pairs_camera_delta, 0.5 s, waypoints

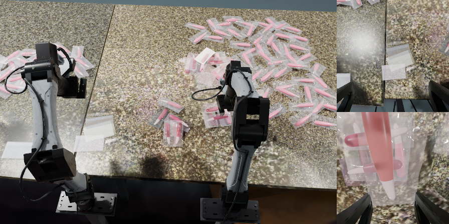R 246 1 1249, 1 53 85, 99 -13 6, 55. L -335 -68 1029, 1 15 99, 100 2 -1, 98. Camera 1102, 0 -58 -81

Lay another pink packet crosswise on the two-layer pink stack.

R: position x=+4 y=+26 z=+23 rotation rx=-2.6 ry=+0.5 rz=-0.4 grip=-6 | L: position x=+0 y=+0 z=+0 rotation rx=+0.1 ry=+0.0 rz=+0.0
